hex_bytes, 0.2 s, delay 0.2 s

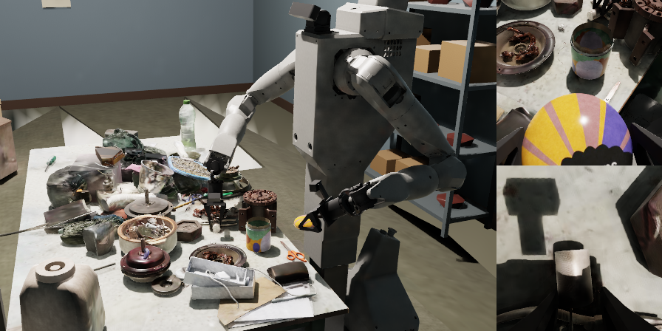R -123 890 1822, 1 89 -46, -100 0 -2, 35. L 189 750 1545, -70 57 43, 53 -1 85, 87. Camera 912, 0 34 94, 100 0 0

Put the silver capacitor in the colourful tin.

7F48148067F77F880890C8008008008008008007D2
